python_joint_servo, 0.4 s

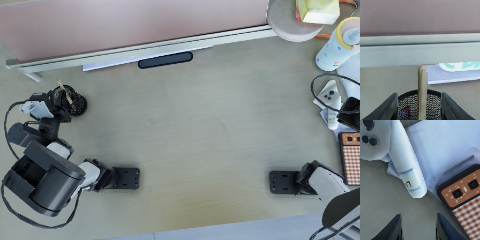R joints -30 67 48 -63 0 2, 178 -414 106, 13 -8 -99, -52 -85 0, 32. L joints 59 77 9 48 55 14, 258 471 123, 98 4 -18, 5 -100 2, 39. Camera -7 -7 860, 24 10 -97, 3 -100 -10
right.servo_j([-0.526, 1.167, 0.846, -1.092, 0.007, 0.027])
right.gripper.move(0.032)
left.servo_j([1.029, 1.337, 0.165, 0.846, 0.961, 0.253])
left.gripper.move(0.039)

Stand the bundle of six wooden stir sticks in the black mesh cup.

right.gripper.move(0.033)
left.servo_j([1.067, 1.001, 0.316, 0.329, 0.992, 0.302])
left.gripper.move(0.040)
